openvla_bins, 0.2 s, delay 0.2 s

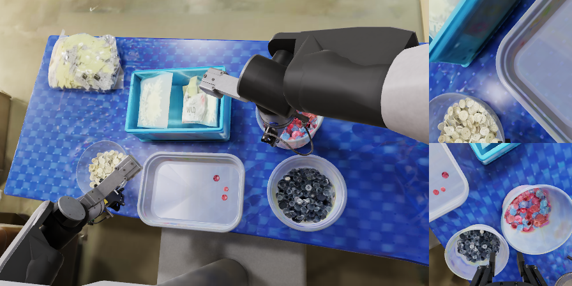R 133 -25 677, 25 20 95, 52 -85 4, 31. L -256 125 900, 13 -10 99, 68 73 -2, 3. Camera 869, -22 -25 -94

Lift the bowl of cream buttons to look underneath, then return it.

128 128 128 128 128 128 116 126 126 119 128 128 128 0
